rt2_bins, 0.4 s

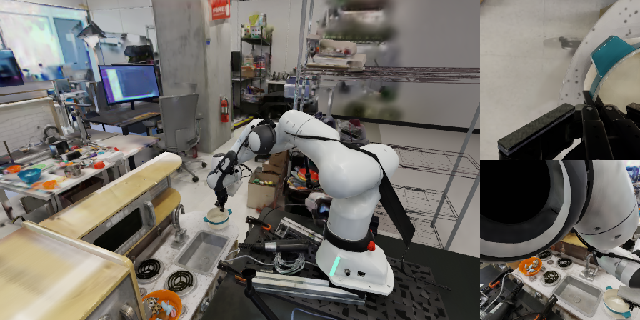R 620 -334 58, 0 -3 -100, -10 99 -3, 4. Camera 40 661 894, 39 -82 -42, -90 -43 0

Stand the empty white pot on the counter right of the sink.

0 128 128 121 129 128 128 254
